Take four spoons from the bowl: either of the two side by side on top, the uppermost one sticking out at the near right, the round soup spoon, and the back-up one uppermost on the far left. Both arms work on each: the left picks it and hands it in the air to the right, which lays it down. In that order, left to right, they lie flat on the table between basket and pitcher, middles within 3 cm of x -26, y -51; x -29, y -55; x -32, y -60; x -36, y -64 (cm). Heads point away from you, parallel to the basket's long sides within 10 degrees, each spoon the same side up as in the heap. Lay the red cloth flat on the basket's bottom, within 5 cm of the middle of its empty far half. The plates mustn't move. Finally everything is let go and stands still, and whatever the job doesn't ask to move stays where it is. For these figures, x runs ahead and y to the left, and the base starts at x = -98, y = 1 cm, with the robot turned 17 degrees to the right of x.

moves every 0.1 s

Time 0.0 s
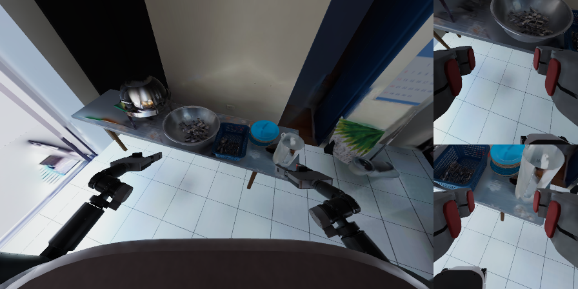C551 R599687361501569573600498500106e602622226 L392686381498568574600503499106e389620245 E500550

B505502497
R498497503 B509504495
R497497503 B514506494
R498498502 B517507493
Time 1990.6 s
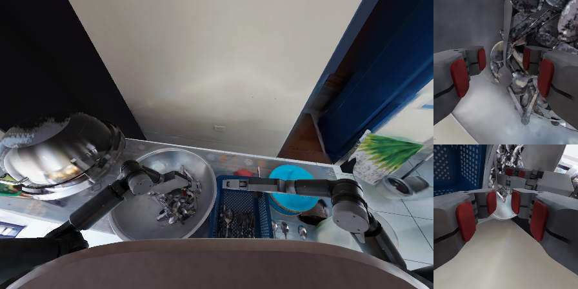C550 R508657321427562530432429481032e606621241 L460704331537591516409539487071e394615261 E500550

hold
hold
hold
R500500500500500500505
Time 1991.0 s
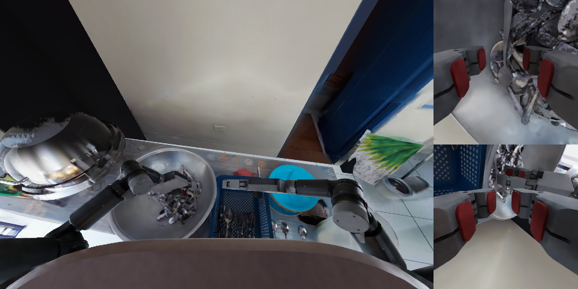C550 R508657321427562530432429481032e606621241 L460704331537591516409539487071e394615261 E500550

hold
hold
R500500500500500500506
hold
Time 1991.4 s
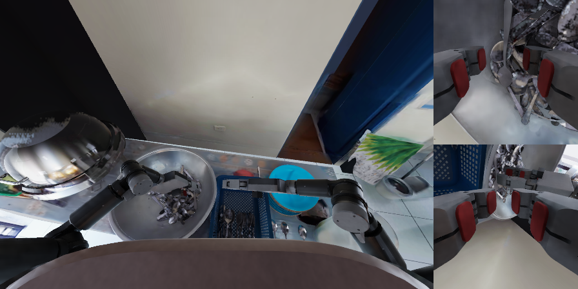C550 R508657321427562530432429481032e606621241 L460704331537591516409539487071e394615261 E500550

hold
hold
hold
hold
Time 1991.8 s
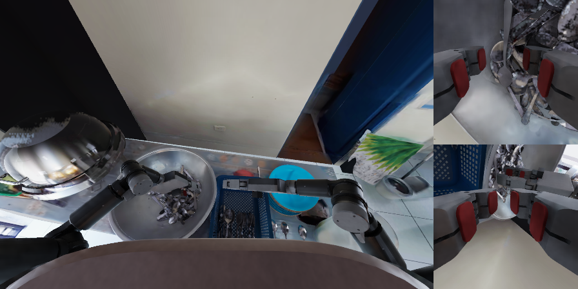C550 R508657321427562530432429481027e606621241 L460704331537591516409539487071e394615261 E500550

hold
R500500500500500500506
hold
hold
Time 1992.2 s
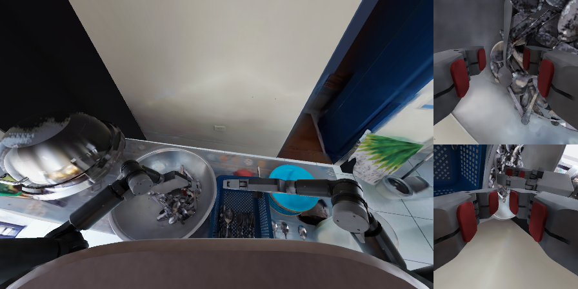C550 R508657321427562530432429481025e606621241 L460704331537591516409539487071e394615261 E500550

R500500500500500500505
hold
hold
hold
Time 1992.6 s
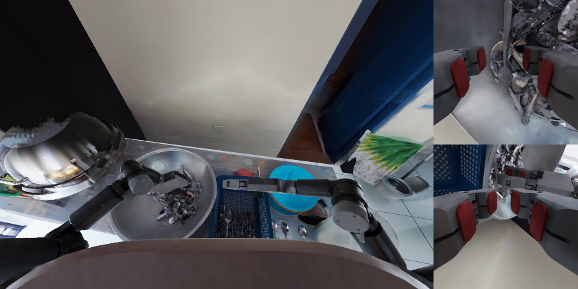C550 R508657321427562530432429481031e606621241 L460704331537591516409539487071e394615261 E500550

R500500500500500500505
hold
hold
R500500500500500500505
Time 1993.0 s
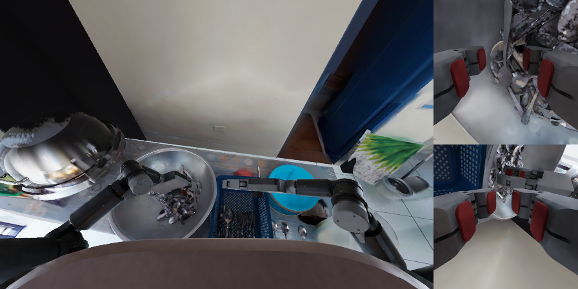C550 R508657321427562530432429481031e606621241 L460704331537591516409539487071e394615261 E500550

hold
hold
hold
hold
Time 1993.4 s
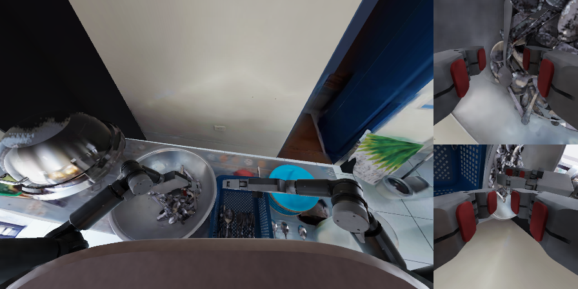C550 R508657321427562530432429481028e606621241 L460704331537591516409539487071e394615261 E500550

hold
R500500500500500500506
hold
hold
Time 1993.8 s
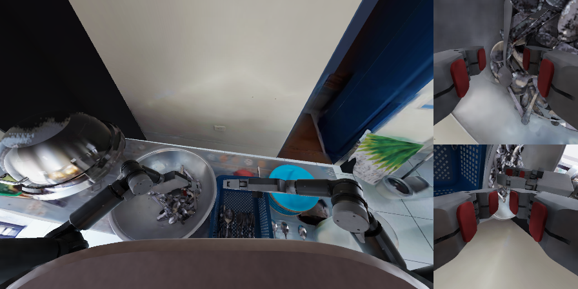C550 R508657321427562530432429481025e606621241 L460704331537591516409539487071e394615261 E500550

R500500500500500500506
hold
hold
hold
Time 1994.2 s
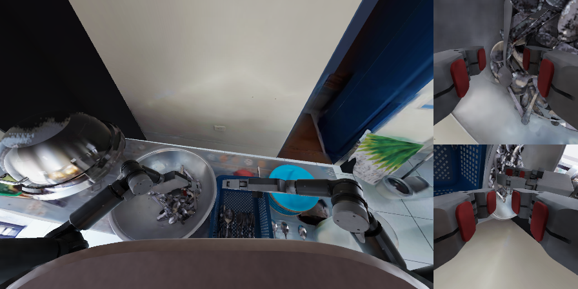C550 R508657321427562530432429481033e606621241 L460704331537591516409539487071e394615261 E500550

hold
hold
hold
hold
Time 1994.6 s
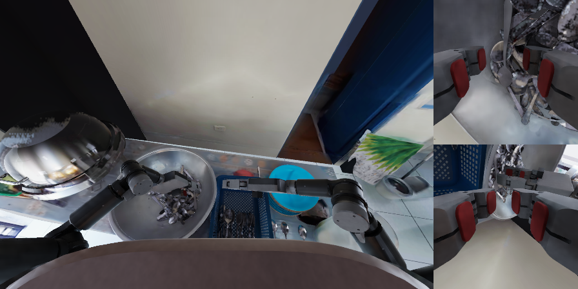C550 R508657321427562530432429481030e606621241 L460704331537591516409539487071e394615261 E500550

hold
hold
R500501500500500500505
hold
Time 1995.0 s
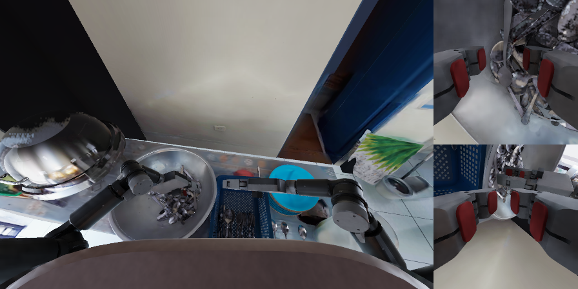C550 R508657321427562530432429481029e606621241 L460704331537591516409539487071e394615261 E500550

hold
R500500500500500500505
hold
hold
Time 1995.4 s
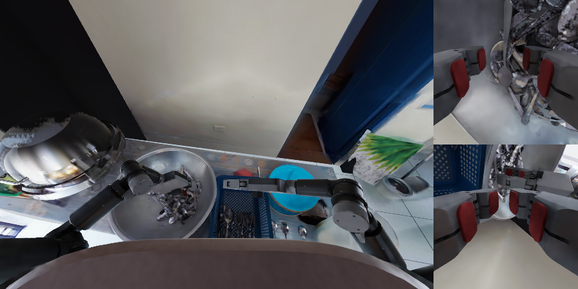C550 R508657321427562530432429481028e606621241 L460704331537591516409539487071e394615261 E500550

R500500500500500500505
hold
hold
hold
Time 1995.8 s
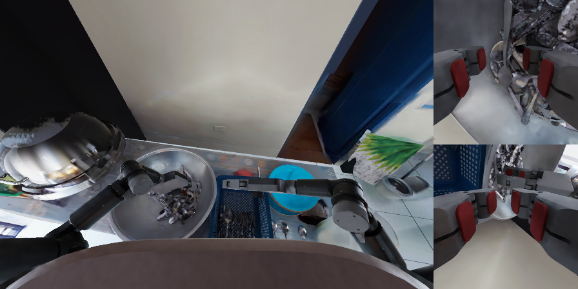C550 R508657321427562530432429481032e606621241 L460704331537591516409539487071e394615262 E500550

hold
L501502501499500504460
L502503503497500508460
L504500503498500506496
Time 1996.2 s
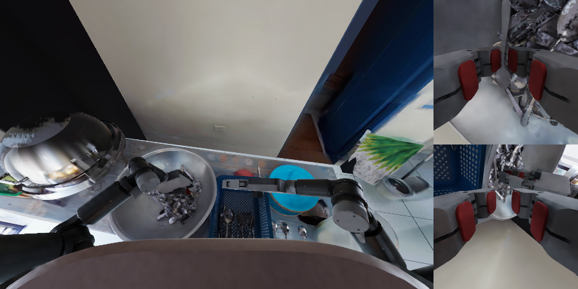C550 R508657321427562530432429481033e606621241 L460706331532594513407534486020e398613265 E500550

L504500503499500506500
L503502502498500507506
L503502502497500507500
L503501504498500507500
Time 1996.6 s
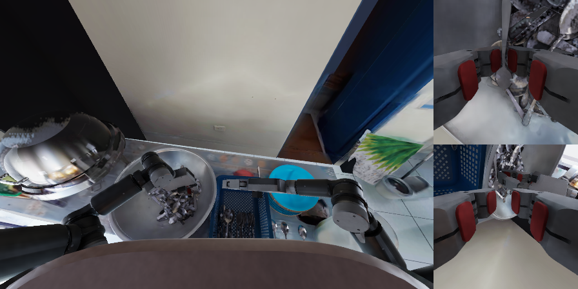C550 R508657321427562530432429481029e606621241 L461706332521597510404523485022e406609272 E500550

L503501503499500506505
R500500500500500500505 L503501502499500505500
L502501502498500505500
L502500502499500503500
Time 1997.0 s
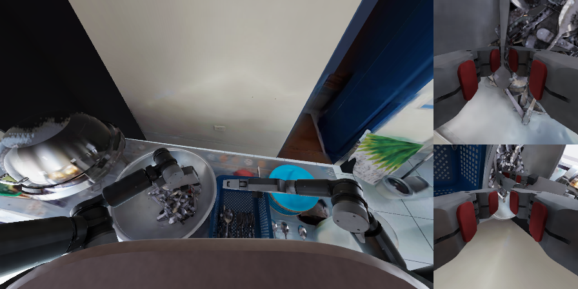C550 R508657321427562530432429481028e606621241 L461707333513599508402515484024e412604276 E500550

L502501502499500502500
R500500500500500500505 L502502501499500502500
L501501501500500503500
L502501501500500502505
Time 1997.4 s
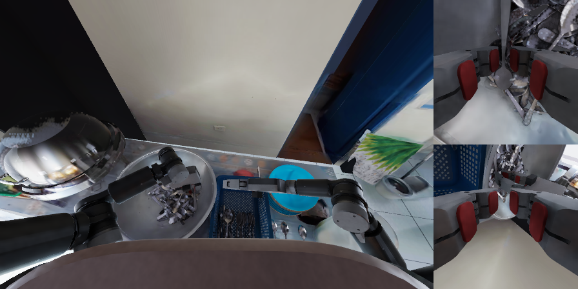C550 R508657321427562530432429481029e606621241 L462708333510599507402511484024e415601278 E500550

R500500500500500500505 L501502501e498495506
L500502500e496497505
L498502501
R500500500500500500505 L500503500
